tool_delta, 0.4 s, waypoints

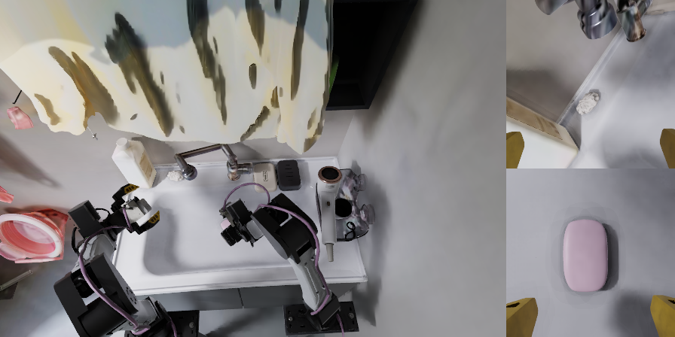R -73 1059 416, -33 88 35, 73 0 69, 76. L -343 834 416, 51 34 79, 59 53 -60, 94. Camera 985, -1 84 54, 100 1 0

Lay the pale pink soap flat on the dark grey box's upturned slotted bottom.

R503497515501500499499 L500500500500500500501
